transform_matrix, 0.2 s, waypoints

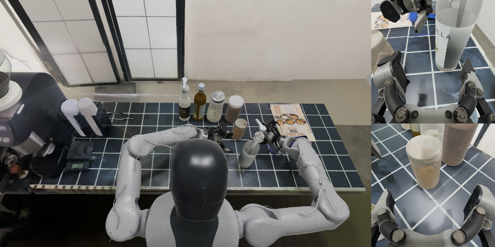R 504 -373 121, 63 69 -35, 74 -67 0, 120. L 421 -233 125, -9 -98 -18, -100 10 0, 89. Camera -135 33 1117, 57 -1 -82, 0 -100 1
right matrix: 0.238 0.741 0.628 0.504 0.259 -0.672 0.694 -0.373 0.936 -0.003 -0.352 0.121; gripper: 0.120
left matrix: -0.014 -0.995 -0.094 0.421 -0.183 0.095 -0.979 -0.233 0.983 0.004 -0.183 0.125; gripper: 0.089

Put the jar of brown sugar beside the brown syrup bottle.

right matrix: 0.235 0.751 0.616 0.502 0.267 -0.660 0.703 -0.368 0.935 -0.001 -0.356 0.121; gripper: 0.121
left matrix: -0.023 -0.988 -0.155 0.413 -0.164 0.156 -0.974 -0.229 0.986 0.003 -0.165 0.130
